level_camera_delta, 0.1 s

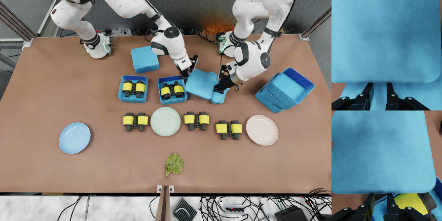R 127 820 526, 30 95 -9, -33 2 -94, 24. L 325 853 456, -32 94 12, 33 -1 94, 24. Camera 936, -1 94 33, 100 1 0

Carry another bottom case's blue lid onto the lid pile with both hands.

R565507491497503498501 L515488503501503507499
